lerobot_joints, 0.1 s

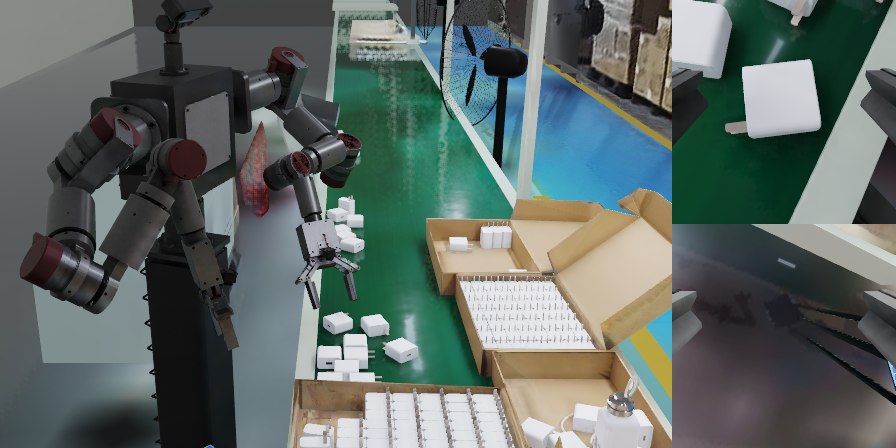R joints 135 -27 -87 -122 84 131 11, 312 -473 157, 28 -1 -96, 63 -75 20, 82. L joints 24 100 -1 -80 -32 72 -69, 374 -70 57, 42 -39 -82, -68 -73 0, 82. Camera 941 -1613 857, -32 88 -34, 94 35 0
{"right_j1.pos": 135.4, "right_j2.pos": -26.8, "right_j3.pos": -87.4, "right_j4.pos": -122.0, "right_j5.pos": 83.9, "right_j6.pos": 130.8, "right_j7.pos": 11.1, "right_grip.pos": 100, "left_j1.pos": 24.5, "left_j2.pos": 99.9, "left_j3.pos": -1.4, "left_j4.pos": -80.0, "left_j5.pos": -31.7, "left_j6.pos": 72.0, "left_j7.pos": -68.5, "left_grip.pos": 99}

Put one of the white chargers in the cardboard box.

{"right_j1.pos": 135.4, "right_j2.pos": -26.8, "right_j3.pos": -87.4, "right_j4.pos": -122.0, "right_j5.pos": 83.9, "right_j6.pos": 130.8, "right_j7.pos": 11.1, "right_grip.pos": 100, "left_j1.pos": 24.7, "left_j2.pos": 100.0, "left_j3.pos": -1.4, "left_j4.pos": -79.8, "left_j5.pos": -31.6, "left_j6.pos": 72.0, "left_j7.pos": -68.5, "left_grip.pos": 99}
